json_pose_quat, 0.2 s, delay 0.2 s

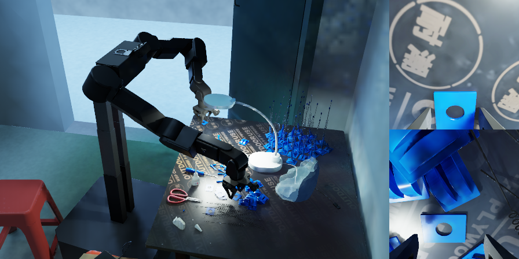R 603 -227 28, 0 0 -100, -39 -92 0, 56. L 289 268 14, 1 0 -100, -41 -91 0, 40. Camera 880 -1461 1204, -29 77 -56, 94 35 0
{"right": {"position": [0.603, -0.227, 0.028], "rotation": [0.001, 0.980, -0.200, 0.001], "gripper": 0.056}, "left": {"position": [0.289, 0.268, 0.014], "rotation": [0.001, 0.978, -0.210, 0.004], "gripper": 0.040}}

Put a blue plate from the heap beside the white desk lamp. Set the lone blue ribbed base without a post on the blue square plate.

{"right": {"position": [0.604, -0.221, 0.019], "rotation": [-0.001, 0.981, -0.196, 0.005], "gripper": 0.057}, "left": {"position": [0.290, 0.268, 0.018], "gripper": 0.061}}
